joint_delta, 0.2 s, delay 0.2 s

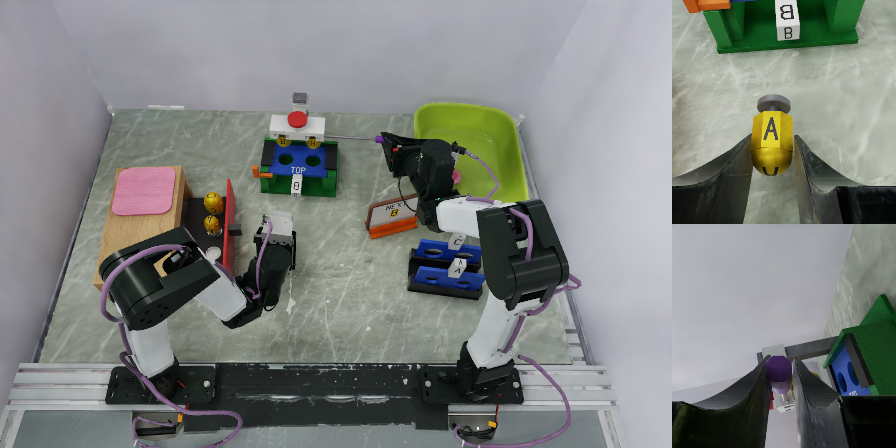R joints 15 105 52 40 2 93, 500 -149 180, 96 20 -21, -22 1 -98, 16. L joints -52 104 24 61 -44 -12, 316 86 56, 97 -11 -24, -12 -99 -3, 30. Camera -178 0 946, 51 -3 -86, -1 -100 4

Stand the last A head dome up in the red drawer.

R500500500500500500493 L511337570200522448470
